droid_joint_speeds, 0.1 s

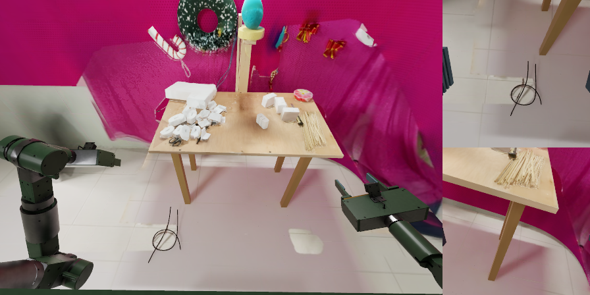R joints 77 -67 -78 -138 17 54 -5, 480 -402 114, 95 -1 -32, 9 -96 28, 86. L joints -109 -84 106 -139 -2 123 -18, 554 406 108, 56 0 -83, 1 -100 0, 86. Torso joints 572. Base. Head 0 46. Camera 142 2 608, 70 1 -72, 1 -100 0

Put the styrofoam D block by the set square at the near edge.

[0.00, 0.00, 0.00, 0.00, 0.00, 0.00, 0.00, 0.00, 0.00, 0.00, 0.00, 0.00, 0.00, 0.00, 0.00, 0.00, 0.000, 0.050, -0.006, 0.00, 0.00, 0.00]
